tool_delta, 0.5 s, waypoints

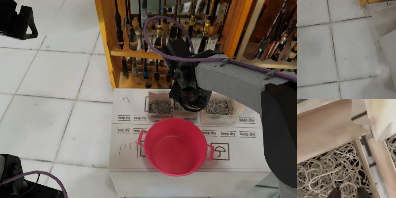R 127 606 430, 19 91 37, 91 -2 -41, 11. L -298 364 447, 11 88 47, 97 2 -25, 90. Camera 676, 0 82 58, 100 0 0

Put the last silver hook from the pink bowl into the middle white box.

R501497510501502500515 L500500500
